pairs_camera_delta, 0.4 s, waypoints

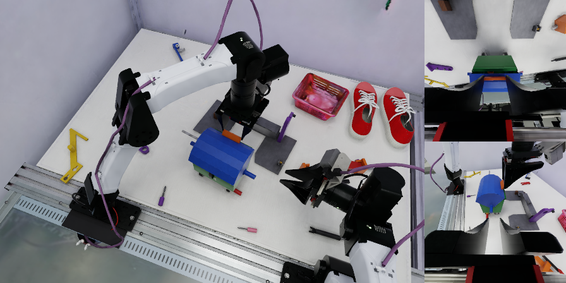R 182 85 688, -82 -43 37, 56 -71 43, 26. L 60 -31 765, 6 46 89, 85 45 -29, 54. Camera 800, 1 -53 -85

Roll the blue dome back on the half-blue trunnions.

R: grip=-1 | L: position x=-13 y=+18 z=+1 rotation rx=-4.7 ry=-3.0 rz=+2.4 grip=-41
